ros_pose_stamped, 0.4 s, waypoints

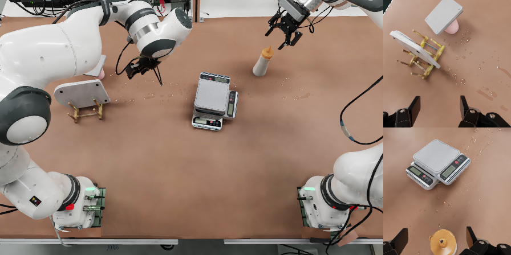R 621 -324 228, -32 50 -80, 86 51 -2, 84. L 450 261 240, 1 58 -81, 60 -65 -46, 60. Camera -90 33 1036, 36 0 -93, 0 -100 0
right_pose: {position: {x: 0.6215, y: -0.3238, z: 0.2282}, orientation: {x: -0.473, y: -0.823, z: -0.147, w: 0.279}}
right_gripper: {position: 0.0844}
left_pose: {position: {x: 0.4505, y: 0.2606, z: 0.2396}, orientation: {x: -0.903, y: -0.299, z: -0.100, w: 0.290}}
left_gripper: {position: 0.0599}

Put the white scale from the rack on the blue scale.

right_pose: {position: {x: 0.6582, y: -0.3865, z: 0.2031}, orientation: {x: -0.473, y: -0.779, z: -0.213, w: 0.352}}
right_gripper: {position: 0.0843}
left_pose: {position: {x: 0.4721, y: 0.3357, z: 0.2246}, orientation: {x: -0.760, y: -0.496, z: -0.150, w: 0.392}}
left_gripper: {position: 0.0603}
